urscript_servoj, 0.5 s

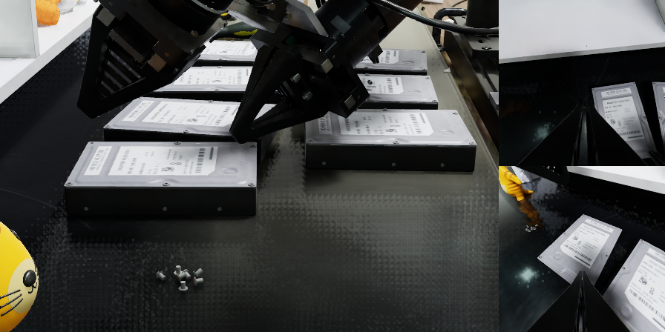R joints 67 120 62 19 25 18, 272 187 42, 66 47 -58, 58 -81 0, 0. L joints 14 83 45 -13 13 16, 365 299 99, 65 -7 -76, -12 -99 -1, 4. Camera 209 866 270, 8 -93 -36, -100 -9 0
servoj([1.1633, 2.0947, 1.0784, 0.3324, 0.4290, 0.3202]) # right
rq_move(255) # right
servoj([0.2499, 1.4446, 0.7797, -0.2229, 0.2231, 0.2853]) # left
rq_move(243) # left

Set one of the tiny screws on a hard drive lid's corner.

servoj([1.1635, 2.1187, 1.0704, 0.3555, 0.4305, 0.3198]) # right
servoj([0.2633, 1.8165, 1.1005, -0.4970, 0.6626, 1.0220]) # left
rq_move(252) # left
